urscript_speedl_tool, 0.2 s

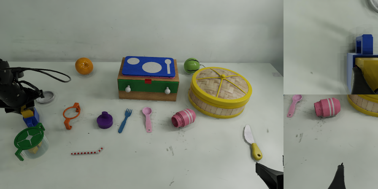R 270 350 175, -20 57 80, 97 1 24, 59. L -380 453 425, -15 93 33, 92 1 38, 28. Camera 520, 1 67 74, 100 -1 0

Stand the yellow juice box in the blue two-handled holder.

speedl(in_tool([0.000, 0.000, 0.000, 0.00, 0.00, 0.00]), a=5) # right
rq_move(101) # right
speedl(in_tool([0.000, 0.000, 0.000, 0.00, 0.00, 0.00]), a=5) # left
rq_move(192) # left
